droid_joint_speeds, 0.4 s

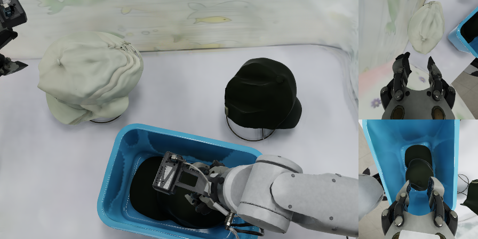R joints -24 -46 15 -126 -26 12 71, 313 -21 209, 19 44 -88, 92 -40 0, 43. L joints -44 -38 44 -78 -5 -43 -39, 544 300 366, 33 -36 -87, -87 -48 -13, 43. Camera 201 15 1034, 29 -1 -96, -5 -100 0

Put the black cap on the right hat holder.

[-0.16, 0.00, -0.16, 0.14, -0.20, -0.07, -0.22, 0.63, 0.00, 0.00, 0.00, 0.00, 0.00, 0.00, 0.00, 0.64]
